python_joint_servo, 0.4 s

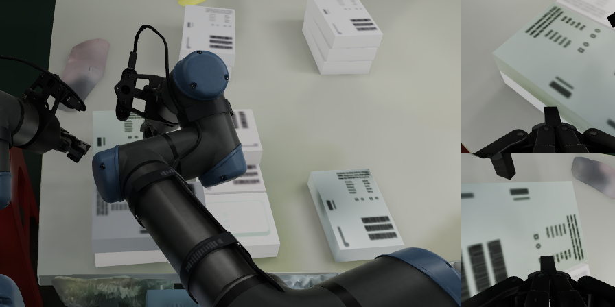R joints -68 -136 -58 -41 92 -63, 902 -28 118, 53 25 -81, 85 -15 50, 0. L joints -83 -137 -65 -40 56 45, 893 94 74, 46 -50 -73, -74 -68 1, 1. Camera 6 0 924, 71 -15 -69, -11 -99 11
right.servo_j([-1.183, -2.381, -1.005, -0.711, 1.604, -1.102])
right.gripper.move(0.000)
left.servo_j([-1.442, -2.385, -1.134, -0.703, 0.977, 0.790])
left.gripper.move(0.001)

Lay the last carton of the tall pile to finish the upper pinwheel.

right.servo_j([-1.182, -2.367, -0.983, -0.742, 1.603, -1.101])
left.servo_j([-1.440, -2.355, -1.106, -0.759, 0.976, 0.791])
left.gripper.move(0.000)
